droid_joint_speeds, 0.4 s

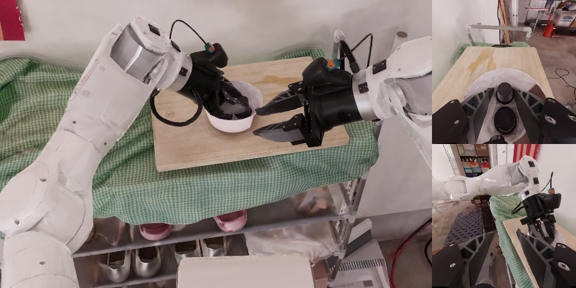R joints -28 -41 56 -99 42 51 65, 443 -59 466, 17 86 -49, 98 -20 0, 45. L joints 8 -72 -30 -49 -24 36 -68, 604 -22 356, 18 -73 -66, -97 -24 -1, 40. Camera -159 28 1083, 67 0 -74, -1 -100 -1

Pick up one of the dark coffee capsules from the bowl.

[0.00, 0.00, 0.00, 0.00, 0.00, 0.00, 0.00, 0.50, 0.00, 0.00, 0.00, 0.00, 0.00, 0.00, 0.00, 1.00]
